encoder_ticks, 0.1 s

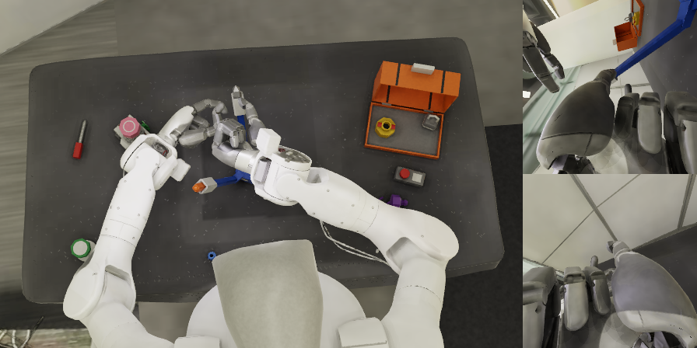R joints 54 -24 32 102 112 -13 35, 551 46 282, 99 9 10, 6 -96 26, 31, tips -49 -77 196, -45 -114 195, -23 -77 97, -4 -81 91, 15 -88 82. L joints 45 -30 43 64 -54 19 -5, 569 66 138, 0 -99 -15, 88 7 -47, 34, tips -46 76 198, -43 119 197, -21 75 100, -1 76 94, 18 83 84. Camera 75 26 1538, 24 -2 -97, -10 -100 0
2665,1771,2412,3207,3326,1904,2452,31,-49,-77,196,-45,-114,195,-23,-77,97,-4,-81,91,15,-88,82,2557,1711,2538,2780,1432,2259,1996,34,-46,76,198,-43,119,197,-21,75,100,-1,76,94,18,83,84

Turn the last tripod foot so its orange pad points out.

2653,1772,2427,3193,3365,1900,2444,33,-49,-78,196,-45,-114,195,-23,-77,97,-4,-81,91,15,-88,82,2557,1711,2538,2780,1432,2259,1996,36,-46,76,198,-43,118,197,-21,75,100,-1,76,94,18,83,84
